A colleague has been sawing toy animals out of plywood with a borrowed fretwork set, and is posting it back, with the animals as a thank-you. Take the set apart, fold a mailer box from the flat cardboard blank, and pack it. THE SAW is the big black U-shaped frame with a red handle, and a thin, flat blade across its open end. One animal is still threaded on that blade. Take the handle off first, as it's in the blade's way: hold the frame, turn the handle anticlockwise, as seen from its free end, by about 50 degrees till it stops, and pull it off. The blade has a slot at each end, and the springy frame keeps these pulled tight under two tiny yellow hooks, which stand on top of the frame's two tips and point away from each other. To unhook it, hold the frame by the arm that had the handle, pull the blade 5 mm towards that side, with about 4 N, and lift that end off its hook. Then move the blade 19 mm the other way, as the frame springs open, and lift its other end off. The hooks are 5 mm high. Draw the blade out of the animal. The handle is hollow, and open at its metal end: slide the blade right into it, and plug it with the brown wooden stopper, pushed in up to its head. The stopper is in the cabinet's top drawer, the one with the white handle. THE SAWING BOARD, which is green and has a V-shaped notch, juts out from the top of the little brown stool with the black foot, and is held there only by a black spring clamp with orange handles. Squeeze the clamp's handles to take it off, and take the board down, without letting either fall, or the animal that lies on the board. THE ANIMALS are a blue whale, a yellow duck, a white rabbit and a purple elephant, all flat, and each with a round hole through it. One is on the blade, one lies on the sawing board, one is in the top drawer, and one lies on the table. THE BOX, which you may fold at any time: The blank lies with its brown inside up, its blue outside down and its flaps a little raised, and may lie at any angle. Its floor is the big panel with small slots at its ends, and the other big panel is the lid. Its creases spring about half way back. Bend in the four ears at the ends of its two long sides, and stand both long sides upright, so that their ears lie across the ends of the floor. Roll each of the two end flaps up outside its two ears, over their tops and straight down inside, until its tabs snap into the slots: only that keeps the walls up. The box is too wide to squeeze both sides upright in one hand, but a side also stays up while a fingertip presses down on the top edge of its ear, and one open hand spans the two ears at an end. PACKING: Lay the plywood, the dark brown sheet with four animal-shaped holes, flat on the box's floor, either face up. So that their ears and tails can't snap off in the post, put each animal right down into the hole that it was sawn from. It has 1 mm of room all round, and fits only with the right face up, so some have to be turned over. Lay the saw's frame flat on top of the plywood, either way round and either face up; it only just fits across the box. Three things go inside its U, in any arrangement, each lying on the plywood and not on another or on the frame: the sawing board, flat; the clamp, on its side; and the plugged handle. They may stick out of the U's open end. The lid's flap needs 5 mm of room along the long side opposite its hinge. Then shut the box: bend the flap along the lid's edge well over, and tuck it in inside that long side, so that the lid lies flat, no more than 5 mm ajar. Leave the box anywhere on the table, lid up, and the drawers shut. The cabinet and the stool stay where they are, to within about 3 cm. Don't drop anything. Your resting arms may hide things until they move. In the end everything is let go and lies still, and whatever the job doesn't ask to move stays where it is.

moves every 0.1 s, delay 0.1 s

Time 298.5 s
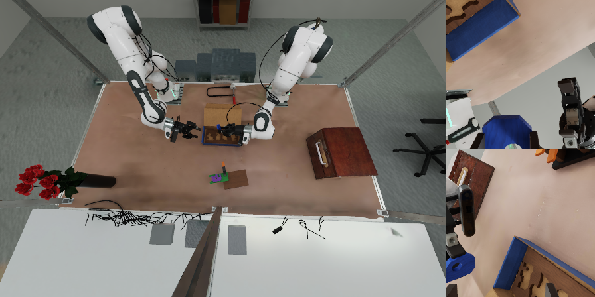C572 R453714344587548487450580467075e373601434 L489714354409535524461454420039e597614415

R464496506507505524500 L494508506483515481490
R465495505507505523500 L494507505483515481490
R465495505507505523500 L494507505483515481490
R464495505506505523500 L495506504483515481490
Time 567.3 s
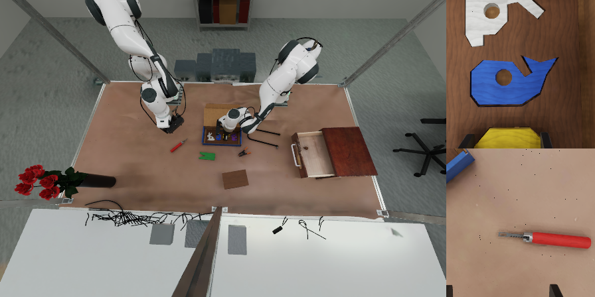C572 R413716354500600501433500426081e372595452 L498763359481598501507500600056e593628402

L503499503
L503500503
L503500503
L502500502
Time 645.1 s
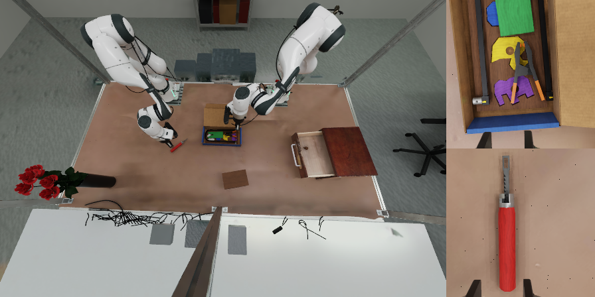C572 R394743334499600500567500426039e364605423 L525719358499600503512497599030e610603426

L553492492497502500500
L554491491496502500500
L554491490496502499500
L555490490496502499500
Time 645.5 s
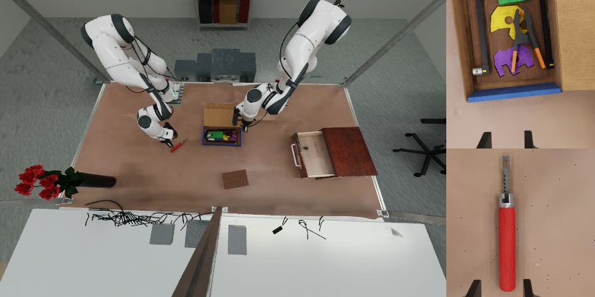C572 R394743334499600500567500426039e364605423 L538718355499600504514496599030e613600432

L554490490496502499500
L553490490496503499500
L554490490496503499500
L554490490496502500500
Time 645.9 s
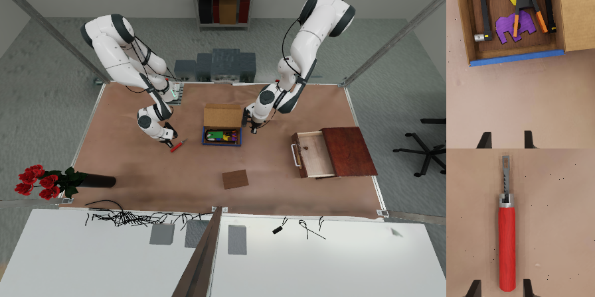C572 R394743334499600500567500426039e364605423 L551717352499600504516496599030e614599437

L553490490496502500500
L553490490496502500500
L553489490496502499500
L551489490496502499500
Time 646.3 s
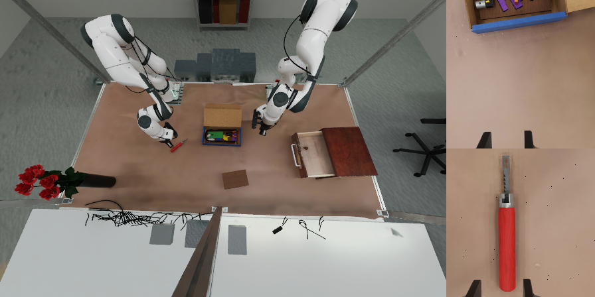C572 R394743334499600500567500426039e364605423 L567716347499600504519497598030e616597441

L551489490496502499500
L551490491496503500500
L550490492497503500500
L551490492497502500500
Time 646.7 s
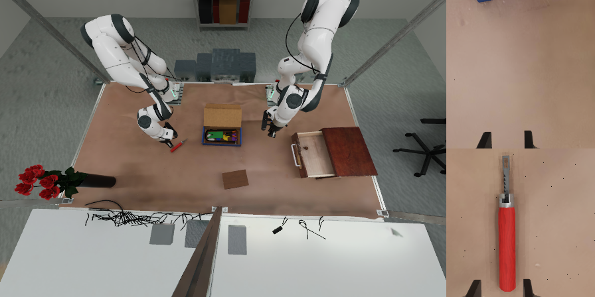C572 R394743334499600500567500426039e364605423 L579714343499600503522497598030e618597443

L551489491497502499500
L550489492497502499500
L550490492497502499500
L550490493497503499500
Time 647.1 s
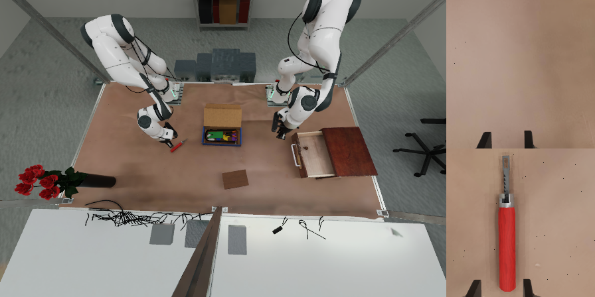C572 R394743334499600500567500426039e364605423 L593713339499600502524498597030e619596444

L550490493497503499500
L550490492498503499500
L550490491498503499500
L549490490498503499500
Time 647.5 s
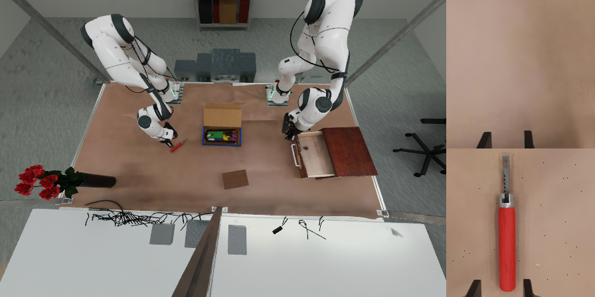C572 R394743334499600500567500426039e364605423 L607712336499600502526498597030e621596444

L549490488498503499500
L550491487498503498500
L549493486498503498500
L550495484499503498500
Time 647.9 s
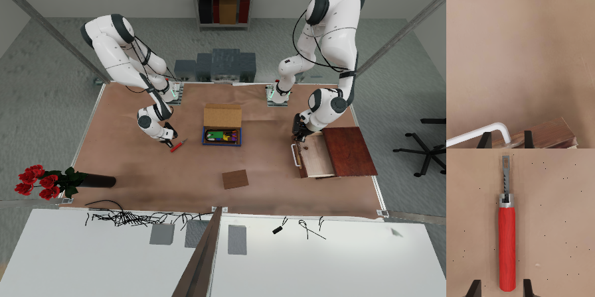C572 R394743334499600500567500426039e364605423 L621710333498600501528500596030e623596444

L551497483499503498500
L551498481499503498500
L552500481500504497500
L552501481500504497500
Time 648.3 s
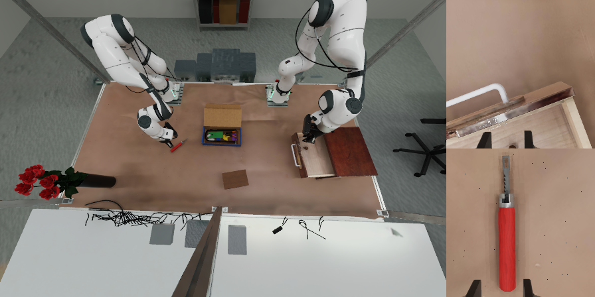C572 R394743334499600500567500426039e364605423 L636709330497600500530501595030e627597441

L549501482500504497500
L538501485500503497500
L533503487500503497500
L528505489500503497500
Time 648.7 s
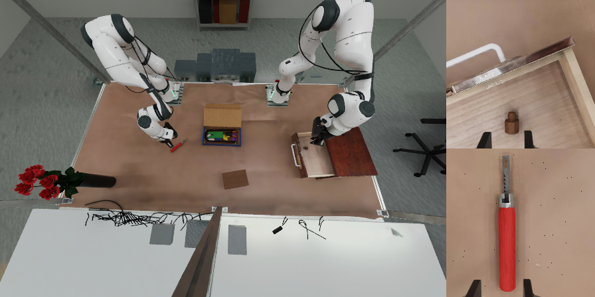C572 R394743334499600500567500426039e364605423 L647710326497600500532501595030e630598437

L526506490500503497500
L525506490500502496500
L524505490500502496500
L521504491499502496500
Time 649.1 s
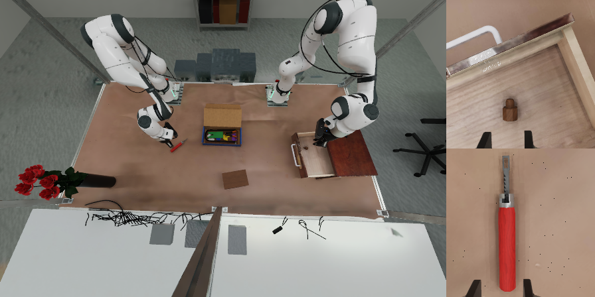C572 R394743334499600500567500426039e364605423 L652712325497600501533501594030e632599434

L519503491499502497500
L519502492499502497500
L519502493499502497500
L518501493499502496500
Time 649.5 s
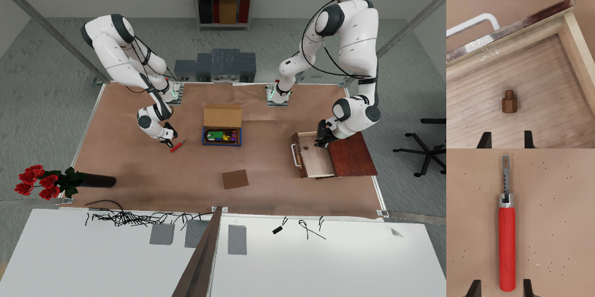C572 R394743334499600500567500426039e364605423 L655714324497600500534501594030e633600432

L515501493499502496500
L513500494500502496500
L511499495500501497500
L511498495500501497500
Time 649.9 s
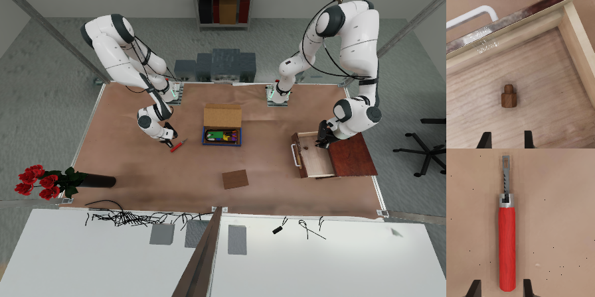C572 R394743334499600500567500426039e364605423 L656715323497600500534501594030e634600431

L510498496500501497500
L510498496500501497500
L508499497500501497500
L505499498
